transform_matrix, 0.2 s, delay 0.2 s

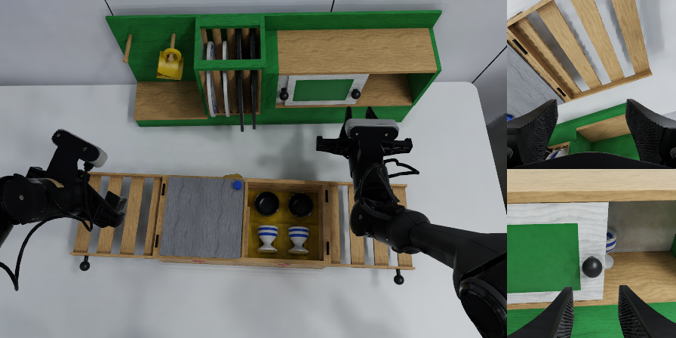R 476 -213 147, 97 -8 -24, -8 -100 1, 31. L 340 247 161, 32 -19 -93, 51 86 0, 70. Camera 137 -3 799, 35 -1 -94, -5 -100 0
right matrix: 0.245 -0.080 0.966 0.476 -0.011 -0.997 -0.080 -0.213 0.970 0.009 -0.245 0.147; gripper: 0.031
left matrix: -0.799 0.507 0.322 0.340 0.470 0.862 -0.192 0.247 -0.375 -0.002 -0.927 0.161; gripper: 0.070

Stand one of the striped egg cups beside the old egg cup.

right matrix: 0.327 -0.037 0.944 0.465 -0.076 -0.997 -0.013 -0.206 0.942 -0.068 -0.329 0.146; gripper: 0.030
left matrix: -0.800 0.507 0.321 0.340 0.469 0.862 -0.192 0.246 -0.374 -0.003 -0.927 0.161
